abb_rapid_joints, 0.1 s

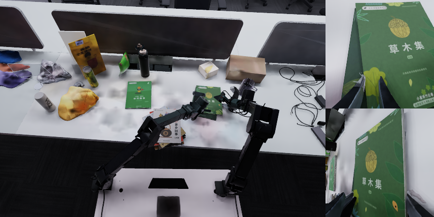R joints -16 123 78 -10 -46 17, 503 -315 42, 56 59 -58, -4 -68 -73, 87. L joints -52 158 138 -24 -23 -28, 476 -183 21, 71 -27 -65, -27 -96 11, 22. Camera -166 26 978, 54 1 -84, 3 -100 1
T_ROB_R: MoveAbsJ [-16.5,123.4,77.6,-9.6,-46.0,16.7], vmax, fine, tool0;
T_ROB_R: g_MoveTo 87.3;
T_ROB_L: MoveAbsJ [-52.5,158.0,137.8,-24.2,-22.8,-27.9], vmax, fine, tool0;
T_ROB_L: g_MoveTo 22.3;

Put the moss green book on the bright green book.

T_ROB_R: MoveAbsJ [-18.8,124.5,78.1,-9.2,-53.7,20.0], vmax, fine, tool0;
T_ROB_R: g_MoveTo 88.2;
T_ROB_L: MoveAbsJ [-53.3,158.4,137.9,-23.3,-19.7,-28.0], vmax, fine, tool0;
T_ROB_L: g_MoveTo 21.7;
